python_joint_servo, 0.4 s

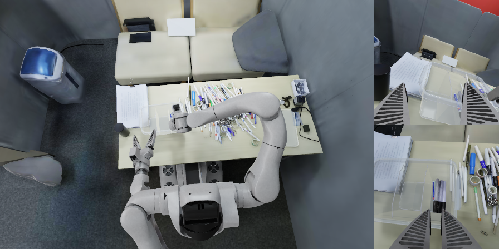R joints 45 -19 -115 -124 174 9 -61, 416 86 191, 32 12 -94, 16 -98 -8, 23. L joints 141 -18 -10 -167 -18 31 -11, 354 272 207, 93 3 -37, 15 -94 31, 119. Camera 33 34 1272, 32 -1 -95, -6 -100 -1
right.servo_j([0.787, -0.329, -2.012, -2.172, 3.037, 0.157, -1.057])
right.gripper.move(0.023)
left.servo_j([2.455, -0.318, -0.177, -2.914, -0.311, 0.535, -0.184])
left.gripper.move(0.119)

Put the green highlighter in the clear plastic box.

right.servo_j([0.847, -0.428, -2.079, -2.315, 2.948, 0.218, -1.054])
right.gripper.move(0.029)
